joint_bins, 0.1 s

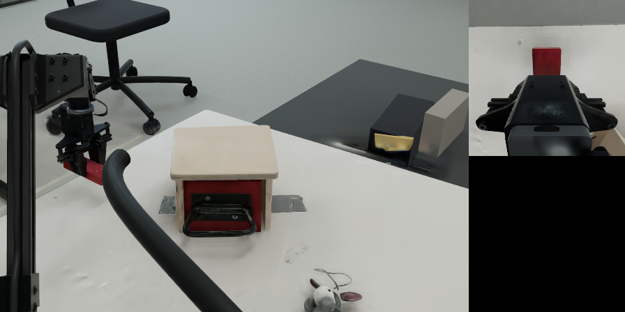R joints 44 38 -20 1 72 -47, 312 300 61, -1 1 -100, 100 0 -1, 29. Camera -153 -352 512, 69 53 -49, 61 -79 0

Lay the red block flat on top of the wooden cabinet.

126 126 129 128 130 126 0
